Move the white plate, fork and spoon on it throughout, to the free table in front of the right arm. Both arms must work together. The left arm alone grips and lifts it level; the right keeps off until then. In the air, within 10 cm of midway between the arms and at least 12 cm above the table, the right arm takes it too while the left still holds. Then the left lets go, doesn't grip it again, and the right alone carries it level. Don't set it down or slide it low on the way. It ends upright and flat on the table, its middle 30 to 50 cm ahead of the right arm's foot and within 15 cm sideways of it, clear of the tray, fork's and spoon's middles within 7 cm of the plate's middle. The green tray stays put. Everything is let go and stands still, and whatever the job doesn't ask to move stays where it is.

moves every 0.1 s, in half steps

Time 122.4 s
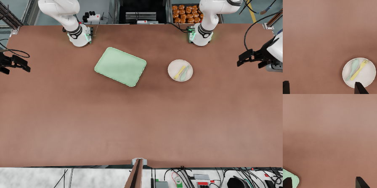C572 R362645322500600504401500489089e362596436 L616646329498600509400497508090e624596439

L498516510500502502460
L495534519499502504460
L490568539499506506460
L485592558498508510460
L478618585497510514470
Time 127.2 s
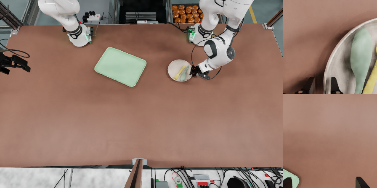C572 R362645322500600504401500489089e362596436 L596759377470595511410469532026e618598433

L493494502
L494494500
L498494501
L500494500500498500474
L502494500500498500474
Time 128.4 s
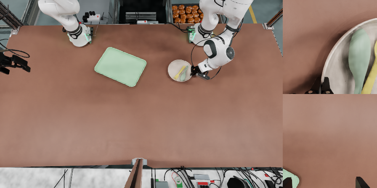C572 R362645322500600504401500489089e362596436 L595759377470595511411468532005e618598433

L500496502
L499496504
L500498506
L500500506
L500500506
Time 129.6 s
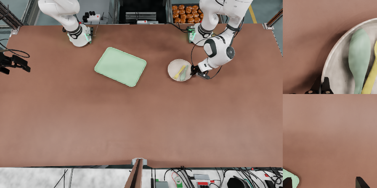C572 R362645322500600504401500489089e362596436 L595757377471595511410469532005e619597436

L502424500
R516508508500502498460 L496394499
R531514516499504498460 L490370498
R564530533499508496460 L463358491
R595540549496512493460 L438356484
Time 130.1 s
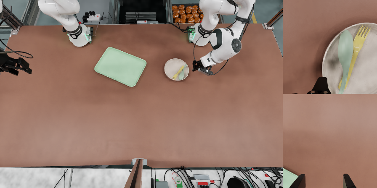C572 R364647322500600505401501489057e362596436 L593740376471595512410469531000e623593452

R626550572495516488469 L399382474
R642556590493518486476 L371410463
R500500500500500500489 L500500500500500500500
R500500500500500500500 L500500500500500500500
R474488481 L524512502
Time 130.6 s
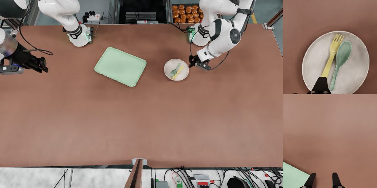C572 R380653329504600504400504494026e363594445 L582725376471595510410469530000e624593464

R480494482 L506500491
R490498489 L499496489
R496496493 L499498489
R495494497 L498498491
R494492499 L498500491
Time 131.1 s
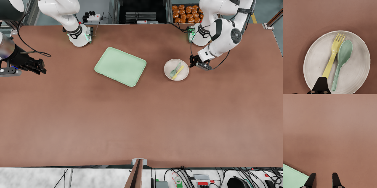C572 R378654327504600504400504494026e363594443 L583725376471595510410469529000e625593465

R494492499 L498500491
R495496497 L498500491
R497500497 L498500491
L498500491
L496500493
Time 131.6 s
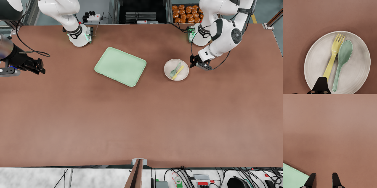C572 R378653327504600504400504494026e363595442 L583725376470595510410469531000e625593465

L495502495
L497502497
L499504498
L499504498
L500504498
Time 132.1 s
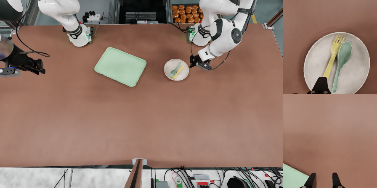C572 R378653327504600505400504494026e363595442 L583724375470595509410469531000e625593464

L518536501502500500526
L535568501502502500526
L549594502504504501524
L552608505503504503511
L540592506505502503500
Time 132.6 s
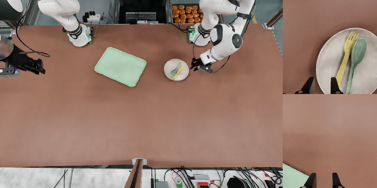C572 R378653327504600505400504494026e363595442 L589733375471595509411469534026e624593458

L526572505
L510542502
L500520500
L495506497501496504500
L493502496500496506500
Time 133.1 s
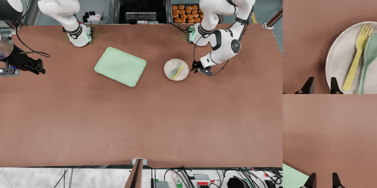C572 R378653327504600505400504494026e363595442 L593741376471595512411469534026e623593450

L493502496500496506500
L496504499
L500504500
L500504500
L500504500
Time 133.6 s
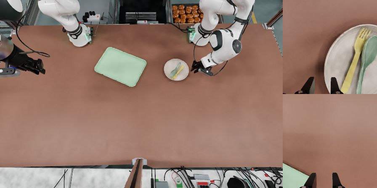C572 R378653327504600505400504494026e363595442 L593742375469594511411467533026e623593450

hold
hold
hold
hold
hold
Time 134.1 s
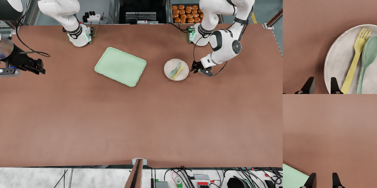C572 R378653327504600504400504493026e363595442 L593742375469594511412467533026e622594448

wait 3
L491526504
L482552508498500500500
L477578509
L476596512
L480588513500502494500
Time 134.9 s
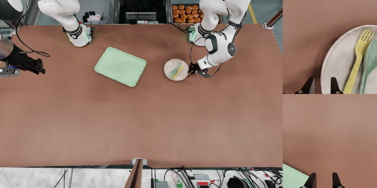C572 R378653327504600504400504493026e363595442 L589751377467594510412466533026e619595441

L485570509500502494500
L490542499
L495518495
L498504493
L500498494
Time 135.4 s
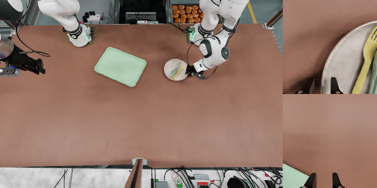C572 R378653327504600504400504493026e363595442 L587758378469594512411467533026e616598433

L499496496
hold
hold
hold
L501498502498500500474
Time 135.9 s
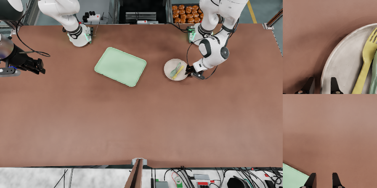C572 R378653327504600504400504493026e363595442 L587758377470595511411468533026e616598433

L505498503498500500474
L505498503500500500476
L505498505500500500492
L503498505
L501496504
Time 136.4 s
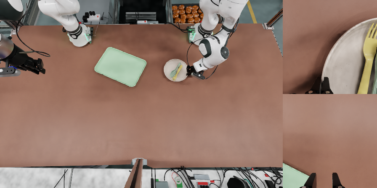C572 R378653327504600505400504493026e363595442 L587758377470595510411468533004e616598433

L501496504
L501496504
L501496504
L501496504
L501496504
L500496502
L500496500
L499496498
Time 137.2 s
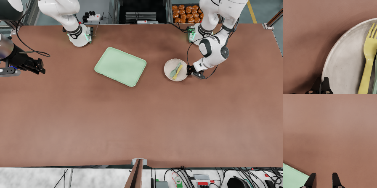C572 R378653327504600505400504493026e363595442 L588759378470595510411468533004e616598433

L499496498
L497496495
L499496498
L499498498
hold
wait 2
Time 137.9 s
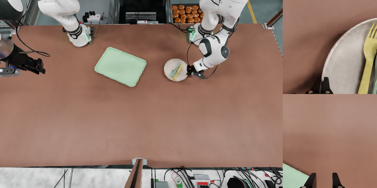C572 R378653327504600504400504493026e363595442 L588758377470595510411468534004e616598434

L498500500500500500514
L498500500500500500514
L498500500500500500514
hold
hold
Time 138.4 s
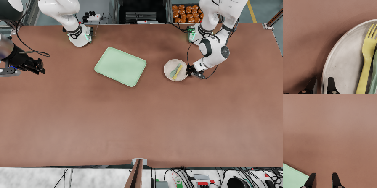C572 R378653327504600504400504493026e363595442 L587758377470595510411468534018e616598434

hold
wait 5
L500504502502500499500
L500506502504500499500
L500506502
L502506500
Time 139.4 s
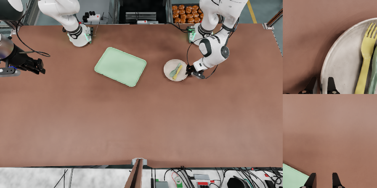C572 R378653327504600504400504494026e363595442 L587758378469595510412468534018e616598434

L502506499
L503504497
L503504497
L503504497
L503504497
L503506497
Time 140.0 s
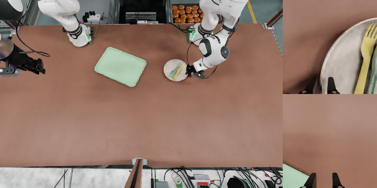C572 R378653327504600504400504494026e363595442 L587758378470595511411468533018e616598434

L503506497
L502506499
L500506498
L500506498
L500504498
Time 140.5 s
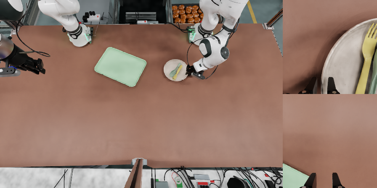C572 R378653327504600504400504494026e363595442 L587758377470595511411468533018e616598433

hold
hold
hold
hold
hold
L502498500500500500482
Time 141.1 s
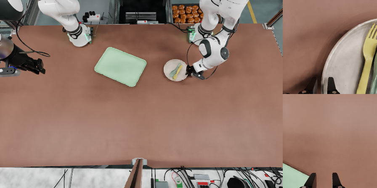C572 R378653327504600504400504494026e363595442 L587759377470595512411468533017e616599433

L502498500500500500482
L500498500500500500483
hold
hold
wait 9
L500486502
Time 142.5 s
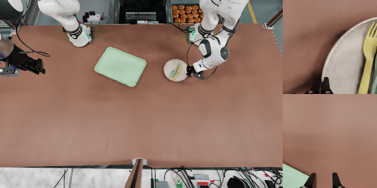C572 R378653327504600504400504494026e363595442 L587759377470595512411468533004e616598433

L500472502
L498442500
L498414500
R514506508500502498500 L488374497
R528512518499504498500 L480348497495498503496
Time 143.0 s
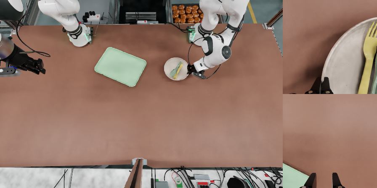C572 R378654327504600504400504494026e363594443 L587749376472595514411469533004e618596440

R559526534499508496500 L448336493495498505496
R585536553498510491500 L421338488495498505496
R613548573497512489500 L384370478495498503496
R630554587496514484500 L355404469
R637558595496516483500 L332446461
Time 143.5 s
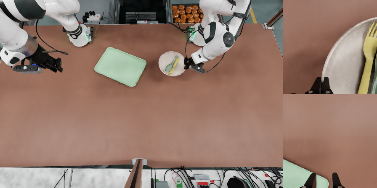C572 R396662335507600502400507500026e365593450 L570724372470595511410469532004e621593457

R636560597496518483500 L321476456
R634560597496520483500 L317496451
R633560594496520483500 L315510442
R633560592496520483500 L322516438
R632558590498518483500 L328518437
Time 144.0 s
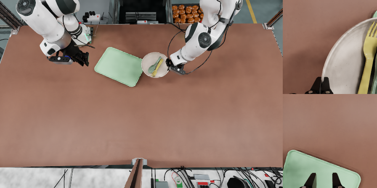C572 R423674351515599498402515511026e366592462 L540719365472595511410469532004e614595446

R632558588498518483500 L347516444
R631556585498520483500 L362512450
R631556583498520483500 L388510461
R631556583498520483500 L405506469
R620560572498518483500 L429506480
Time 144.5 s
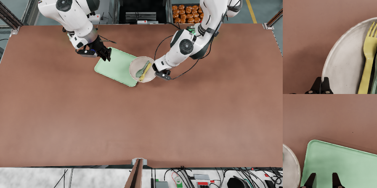C572 R449687366522597494405523521026e367593466 L521720358471595512410469532004e606600433

R610562561498518485500 L444504486
R588566541500516485500 L461504492
R576568526502514486500 L470504496
R558564509505510489500 L473504499
R546558497505510489500 L475506502
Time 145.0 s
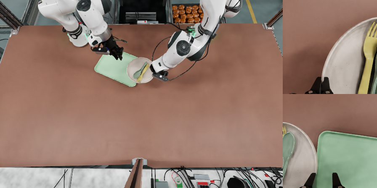C572 R463699375527596488408529527026e370593465 L518720357471595511410469532004e604601431

R537544493506508491500 L477506502
R529530493506506491500 L479506503
R524516496506504493500 L484504500
R519504497505504495500 L490502499
R519500499505502495500 L497500497
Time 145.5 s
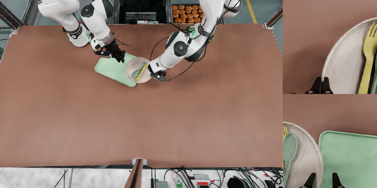C572 R465704374528595488409530529026e372593461 L515721357471595512411468533004e603602430

R516496500503502495500
R517496498503502495500
R517498498503502495500
R515498500505502495500
R513498497
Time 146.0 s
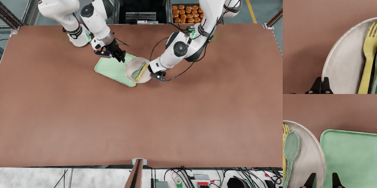C572 R466704374530595489410532531026e372593460 L515721357471595512411468533004e603602430

R509500496
R505500497
hold
hold
hold
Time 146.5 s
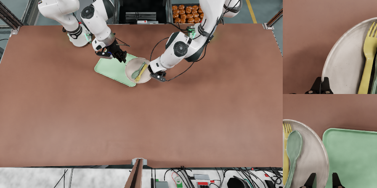C572 R468704374531595490411532532026e373593459 L515721356471595512411468532004e603602430

R496498501
R496498501
R496498501
R496498499 L501498504
R494498499 L501498504
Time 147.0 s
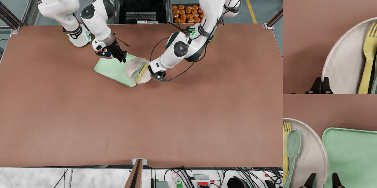C572 R468704374530595490410532531026e373593459 L515721356471595512411468532004e603602430

R494498499 L501498504
R496498499 L501500504
hold
hold
hold
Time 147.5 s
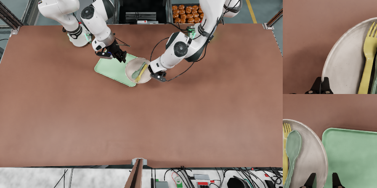C572 R467704374530595490410532531026e373593459 L515721357471595512411468532004e603602430

L500496502
L500496502
L500496502
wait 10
R504526499
R513548497501500502500
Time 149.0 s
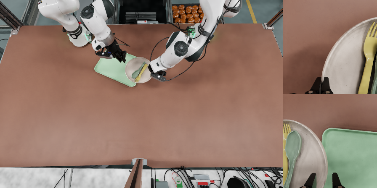C572 R467704374530595490410532531026e373593458 L515721357470595512411468532004e603602430

R520570495
R532588490501500502500
R534584488
R534574488
R530550489
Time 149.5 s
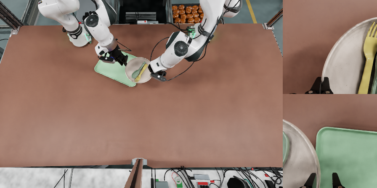C572 R468715374529595492410530531026e376594451 L515721357470595512411468532004e603602430

R527528490
R525514492
R524508494
R520508495
R513510497
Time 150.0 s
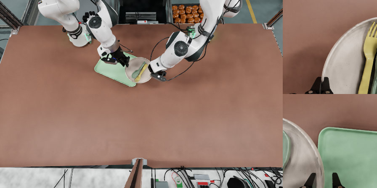C572 R471717373529595491410530531026e377595448 L515721357470595512411468532004e603602430

R507510496
R501506496
R499502498502500500474
R496498499500500500474
R496496499500500500475
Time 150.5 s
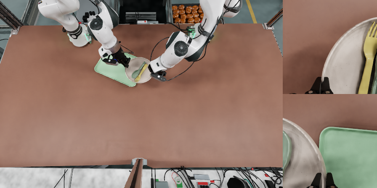C572 R472719373529595492410530532007e378596446 L515721357470595512411468532004e603602430

R496498501500500502490
R498496500500500500495
R498496500500500500495
R498496500500500500495
R498496500
R498496500
R498496500
R498496500
R498496500
R498496500
R498496500
R498496500
R498496500
R498496501
R498496501
hold
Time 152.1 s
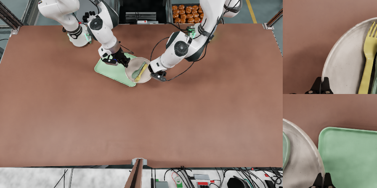C572 R471718372529595492410530531005e378595446 L515721357470595511411468532004e603602430

hold
hold
hold
L500502500500500500518
L500502500500500500518
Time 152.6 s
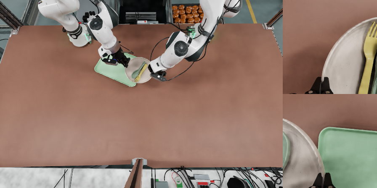C572 R471718372529595492410530531005e378595446 L515721357470595511411468533010e603602430

L500502500500500500518
L502502499500498500505
R501504504 L505502497
R501506504 L505502497
R499506504 L505502497
R499506504 L505502497
